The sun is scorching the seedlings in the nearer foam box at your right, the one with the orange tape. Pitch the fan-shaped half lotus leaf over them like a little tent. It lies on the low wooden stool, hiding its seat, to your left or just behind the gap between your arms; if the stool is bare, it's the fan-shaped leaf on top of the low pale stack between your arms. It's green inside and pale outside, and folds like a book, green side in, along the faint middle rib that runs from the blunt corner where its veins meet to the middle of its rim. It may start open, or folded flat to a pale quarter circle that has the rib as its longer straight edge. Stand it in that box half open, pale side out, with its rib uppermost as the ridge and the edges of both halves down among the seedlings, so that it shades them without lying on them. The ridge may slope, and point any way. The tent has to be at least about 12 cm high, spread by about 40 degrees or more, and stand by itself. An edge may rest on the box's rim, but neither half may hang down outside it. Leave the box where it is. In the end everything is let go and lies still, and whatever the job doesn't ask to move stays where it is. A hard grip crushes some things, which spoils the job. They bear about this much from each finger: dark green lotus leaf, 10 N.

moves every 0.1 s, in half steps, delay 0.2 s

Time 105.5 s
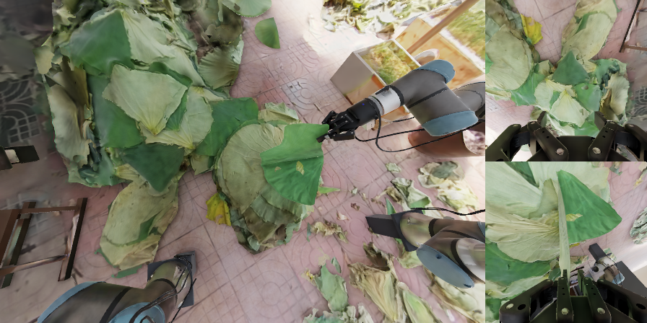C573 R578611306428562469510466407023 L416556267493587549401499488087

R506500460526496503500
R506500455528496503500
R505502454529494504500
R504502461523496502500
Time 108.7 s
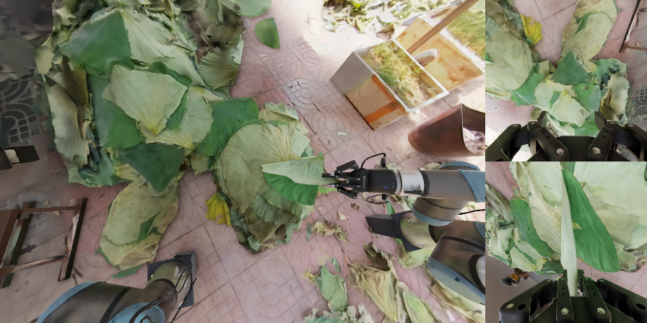C573 R584619269423561515525552418023 L416556267493587549401499488087

R510526473521496503500
R508524474521496502500
R509524476519496502500
R506520480516498501500
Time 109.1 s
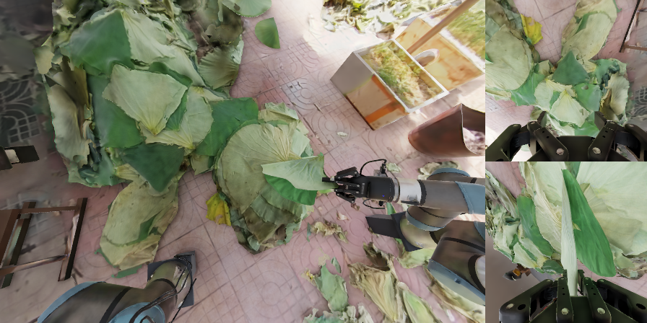C573 R585622266421559520526560424023 L416556267493587549401499488087

R505520482513498500500
R506518484512498501500
R505518487512498501500
R506516489512498501500
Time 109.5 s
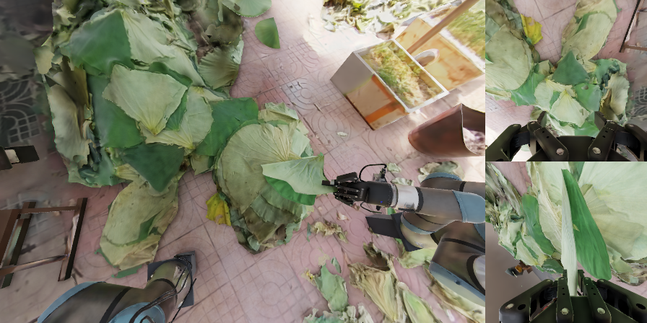C573 R585624263421556523526566429023 L416556267493587549401499488087

R506516489509498500500
R506514489509498500500
R504514489507498501500
R505514491507498501500
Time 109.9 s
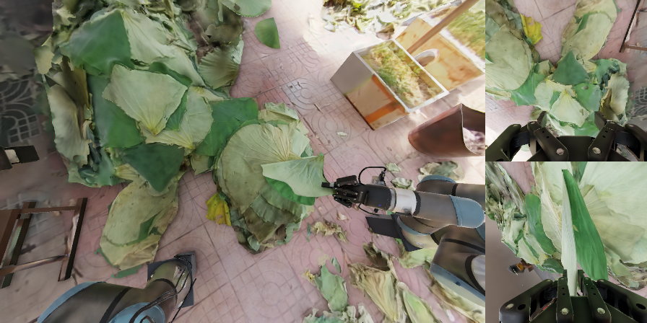C573 R586626262420555525526569433023 L416556267493587549401499488087

R503512492507498501500
R503512492506498499500
R504510494
R504510494504498500500
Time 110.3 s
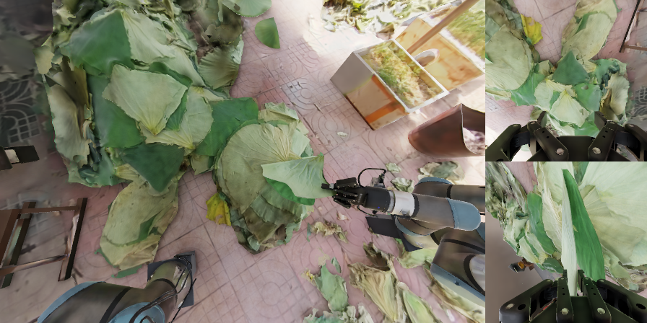C573 R586627261420553526526571435023 L416556267493587549401499488087

R504510494
R504510494504500500500
R503510492
R503510492504500500500
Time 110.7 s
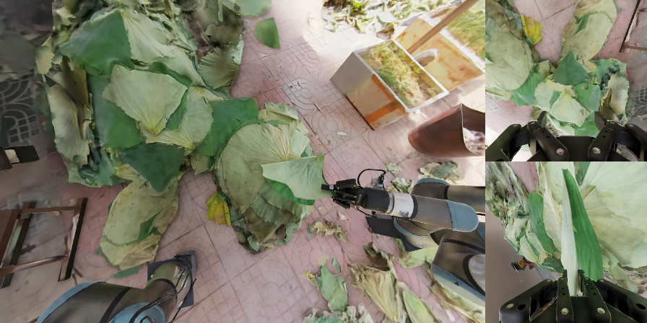C573 R586628261419553527527573437023 L416556267493587549401499488087

R503510492504500500500
R504510494504498500500
R504510494504498500500
R502508495
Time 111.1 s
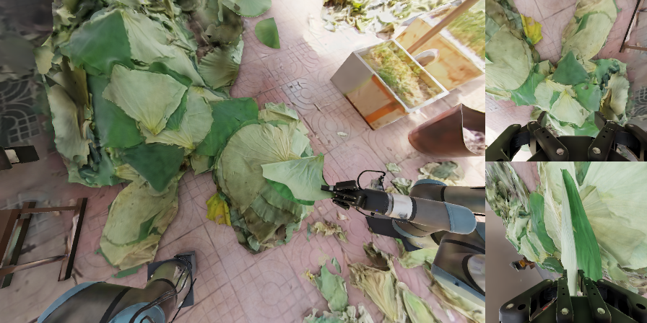C573 R587629260419552528526574438023 L416556267493587549401499488087

R503506497
R501504497
R501504497
R501504497
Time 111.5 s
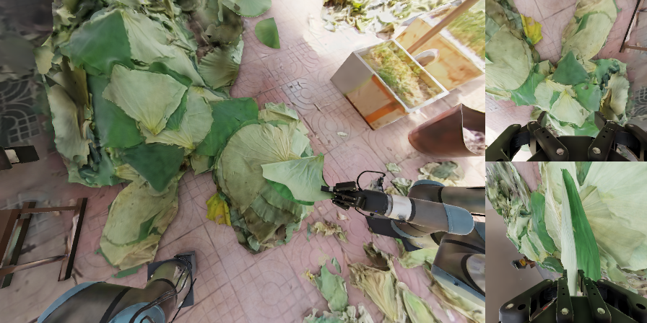C573 R587629259419551528527575440023 L416556267493587549401499488087

R502504499
hold
hold
hold
